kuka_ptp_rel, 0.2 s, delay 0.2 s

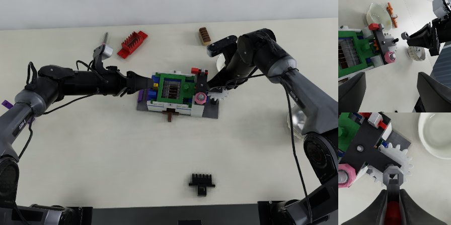R joints 21 103 -81 2 64 -5, 356 -163 167, 15 8 -99, 42 -91 -1, 14. L joints -7 92 -56 -77 58 55, 328 75 232, 23 -85 -48, -42 -53 74, 60. Camera -17 -1 830, 40 1 -92, -2 -100 -2

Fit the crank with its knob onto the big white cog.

R: PTP_REL {A1 -0.04, A2 0.12, A3 -0.29, A4 0.04, A5 0.12, A6 -0.06}
R: GRIP(0.0)
L: GRIP(59.6)
